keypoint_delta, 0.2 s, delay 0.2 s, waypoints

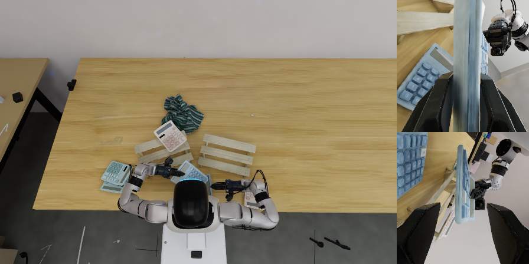R 68 1053 321, -98 19 5, -20 -89 -41, 46. L -82 1048 385, 96 27 -3, 18 -74 -65, 17. Camera 1192, 0 86 51, 100 0 0

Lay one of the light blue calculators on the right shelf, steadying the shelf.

R500501499501503503499494500 L503498502497512508503487487
